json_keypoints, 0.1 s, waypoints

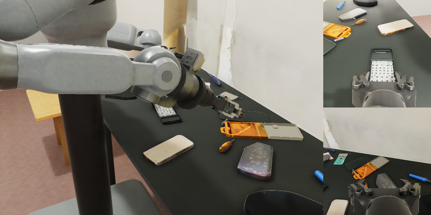R 303 -342 218, 79 19 -58, 26 -97 3, 89. L 326 74 18, -12 -71 -70, -99 17 0, 76. Camera -190 -913 637, 40 78 -49, 89 -46 0
{"right": {"points": [207.6, -364.9, 287.4, 288.5, -288.9, 216.2, 316.7, -394.6, 219.4]}, "left": {"points": [340.1, 158.6, 101.2, 278.9, 81.6, 17.4, 373.3, 65.7, 17.8]}}

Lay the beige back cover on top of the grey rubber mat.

{"left": {"points": [338.8, 165.9, 131.4, 277.4, 88.6, 48.0, 372.2, 72.7, 48.3]}}
